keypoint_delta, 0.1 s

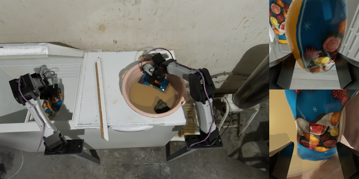R 174 967 598, -23 95 22, 37 -12 92, 87. L -608 1120 540, -2 96 27, 99 -2 15, 76. Camera 1338, 1 88 48, 100 -1 0

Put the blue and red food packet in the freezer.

R489525510497498503496496503 L494514508461502486539500498
